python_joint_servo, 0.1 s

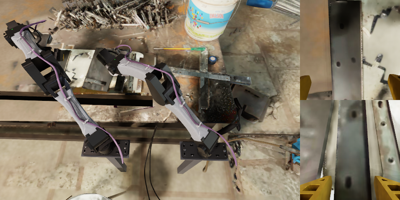R joints 52 148 125 -42 32 49, 431 184 6, 64 -4 -77, -7 -100 -1, 47. L joints 43 134 127 -66 17 40, 415 537 95, 40 -2 -92, 0 -100 3, 92. Camera -197 25 803, 48 0 -88, 3 -100 1
right.servo_j([0.901, 2.576, 2.179, -0.727, 0.556, 0.847])
right.gripper.move(0.047)
left.servo_j([0.742, 2.338, 2.219, -1.157, 0.288, 0.693])
left.gripper.move(0.092)

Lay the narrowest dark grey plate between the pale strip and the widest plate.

right.servo_j([0.904, 2.564, 2.186, -0.757, 0.575, 0.849])
left.servo_j([0.735, 2.314, 2.181, -1.134, 0.287, 0.686])
left.gripper.move(0.093)
